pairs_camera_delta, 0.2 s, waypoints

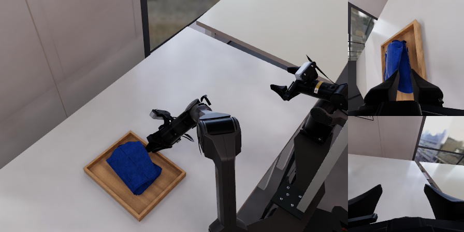R 388 -133 1249, -67 -32 67, 68 -63 38, 99. L -77 114 1187, -69 59 41, 55 6 83, 27. Camera 1018, 0 -66 -75

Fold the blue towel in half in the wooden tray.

L: position x=-1 y=-4 z=+1 rotation rx=+1.0 ry=-0.2 rz=-0.2 grip=+1
